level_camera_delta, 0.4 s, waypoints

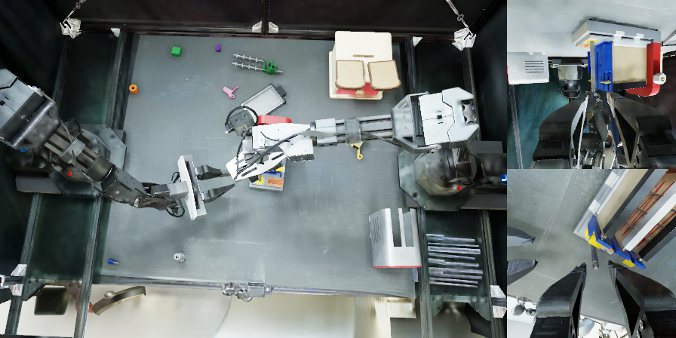R 15 911 237, 2 100 0, 89 -2 46, 24. L -64 920 220, 87 42 26, -29 1 96, 21. Camera 1035, -1 97 26, 100 1 0

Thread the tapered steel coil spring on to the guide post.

R505451504500493502501 L490480500492491498501
